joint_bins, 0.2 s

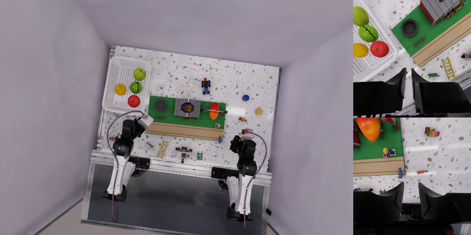R joints -2 55 52 -54 -5 3, 220 -293 155, 54 6 -84, -4 -99 -10, 34. L joints -4 62 63 -54 16 28, 258 255 201, 56 -31 -77, -57 -81 -9, 14. Camera 274 52 1429, 4 1 -100, 13 -99 -1

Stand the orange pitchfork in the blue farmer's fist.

95 119 142 119 107 98 101 88 150 132 141 113 140 39
